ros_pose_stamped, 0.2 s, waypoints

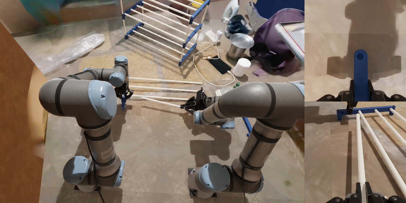R 441 -213 60, 16 81 -57, 98 -19 0, 10. L 483 182 39, -26 5 -96, 1 100 5, 21. Camera -118 -30 1004, 53 2 -85, 5 -100 1
right_pose: {position: {x: 0.4410, y: -0.2131, z: 0.0599}, orientation: {x: -0.684, y: -0.563, z: -0.360, w: 0.293}}
right_gripper: {position: 0.0103}
left_pose: {position: {x: 0.4826, y: 0.1825, z: 0.0386}, orientation: {x: -0.001, y: -0.991, z: -0.023, w: 0.131}}
left_gripper: {position: 0.0206}

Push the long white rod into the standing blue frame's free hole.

right_pose: {position: {x: 0.4480, y: -0.1526, z: 0.0422}, orientation: {x: -0.629, y: -0.624, z: -0.332, w: 0.325}}
right_gripper: {position: 0.0000}
left_pose: {position: {x: 0.4824, y: 0.1825, z: 0.0386}, orientation: {x: -0.001, y: -0.991, z: -0.023, w: 0.131}}
left_gripper: {position: 0.0003}
